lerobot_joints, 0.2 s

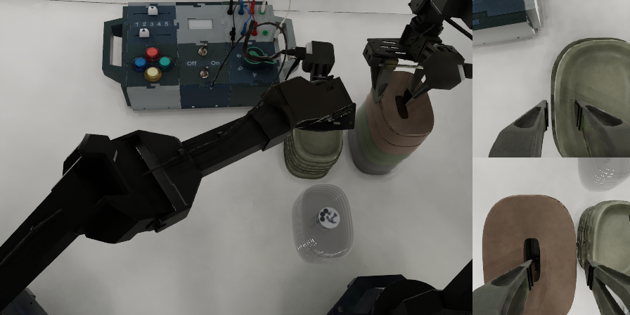R joints -8 22 1 1 87 172, 371 -341 174, -35 7 -93, 1 100 7, 48. L joints -58 52 -38 17 65 -59, 362 -191 97, 33 -2 -95, -10 -100 -2, 23. Camera 4 -2 767, 39 -9 -92, -4 -100 8
{"right_j1.pos": -7.6, "right_j2.pos": 22.1, "right_j3.pos": 0.9, "right_j4.pos": 0.7, "right_j5.pos": 87.2, "right_j6.pos": 172.3, "right_grip.pos": 72, "left_j1.pos": -58.1, "left_j2.pos": 51.5, "left_j3.pos": -37.8, "left_j4.pos": 17.5, "left_j5.pos": 65.3, "left_j6.pos": -58.7, "left_grip.pos": 35}

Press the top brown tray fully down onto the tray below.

{"right_j1.pos": -7.2, "right_j2.pos": 23.1, "right_j3.pos": 1.3, "right_j4.pos": 0.4, "right_j5.pos": 87.3, "right_j6.pos": 172.2, "right_grip.pos": 71, "left_j1.pos": -58.1, "left_j2.pos": 51.5, "left_j3.pos": -37.8, "left_j4.pos": 17.5, "left_j5.pos": 65.3, "left_j6.pos": -58.7, "left_grip.pos": 36}
